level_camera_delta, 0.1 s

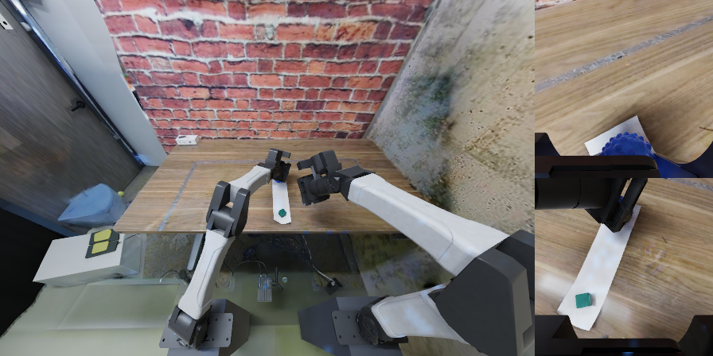R 162 491 348, -19 82 54, 94 -1 35, 41. L 62 591 579, 35 62 70, 89 0 -45, 57. Camera 624, 0 72 70, 100 1 0

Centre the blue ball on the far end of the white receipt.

R500500500500500500501 L500499500500500499510
